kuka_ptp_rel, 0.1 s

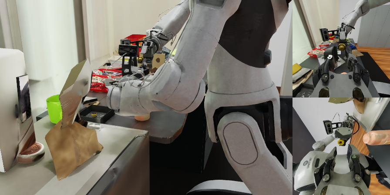R joints 6 -44 -39 -90 80 -36 50, 336 -34 237, -17 98 -9, 1 -9 -100, 34. L joints 71 -55 -43 -88 74 -38 44, 331 9 232, 17 -94 29, -98 -18 0, 21. Camera -169 1136 543, 36 -86 -35, -92 -39 -1

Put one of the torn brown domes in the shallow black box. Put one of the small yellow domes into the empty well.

R: PTP_REL {A1 -0.01, A2 -0.42, A3 0.06, A4 -0.26, A5 -0.07, A6 0.11, A7 -0.74}
R: GRIP(33.5)
L: GRIP(9.1)
